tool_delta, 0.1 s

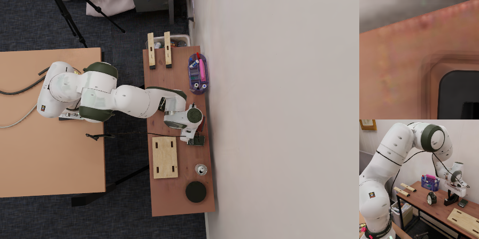R 57 1416 169, 0 100 1, -25 1 -97, 52. Camera 1456, 1 99 14, 100 -1 0

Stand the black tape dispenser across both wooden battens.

R499498454500500500459
